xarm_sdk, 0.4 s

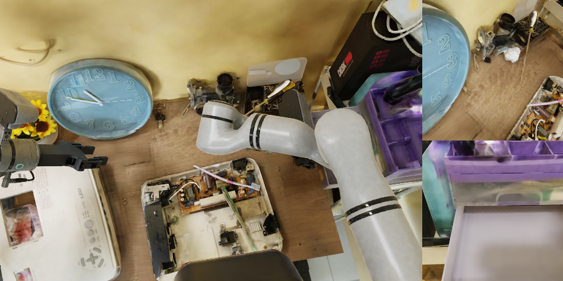R 341 -263 167, -2 -71 -70, -100 2 0, 58. L 375 221 252, 16 -58 -80, -70 -64 32, 44. Camera 109 12 962, 34 -5 -94, -16 -99 0
right.set_servo_cartesian([340.6, -262.6, 166.9, 179.7, -45.2, -91.2])
right.set_gripper_position(765)
left.set_servo_cartesian([374.5, 220.6, 252.4, 157.9, -30.6, -35.9])
left.set_gripper_position(576)

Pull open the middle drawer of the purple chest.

right.set_servo_cartesian([340.9, -253.0, 167.0, 179.8, -45.1, -91.1])
right.set_gripper_position(597)
left.set_servo_cartesian([374.5, 220.6, 252.4, 157.8, -30.6, -36.0])
left.set_gripper_position(582)
